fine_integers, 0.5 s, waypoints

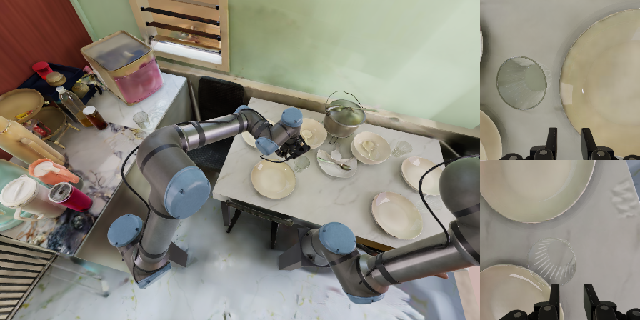R 180 -991 180, 13 17 -98, -57 -79 -21, 25. L 395 -254 162, 10 -17 -98, -49 85 -20, 25. Camera -174 -13 1019, 52 -1 -85, 3 -100 3
18042,-99119,18012,-27945,9073,-986,2528,39518,-25377,16205,-8030,29682,-3030,2526

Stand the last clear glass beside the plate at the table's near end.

17893,-99181,19711,-27970,9079,-1020,2540,42891,-10401,17488,-11039,28518,-2993,2524
